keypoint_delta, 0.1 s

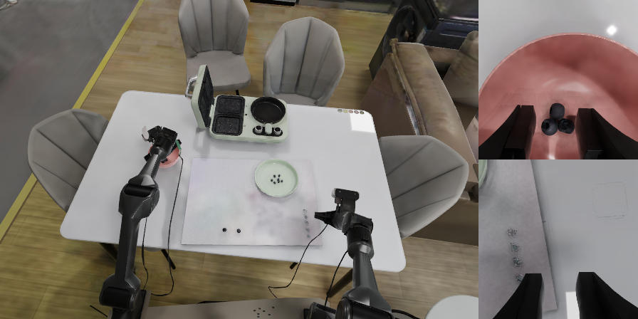R 346 884 371, 9 88 47, 98 0 -20, 23. L -296 986 680, -29 92 25, 77 7 64, 29. Camera 1029, 2 83 56, 100 -3 0

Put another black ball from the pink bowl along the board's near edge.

R500500500504500499496500501 L496518505499502496506503502
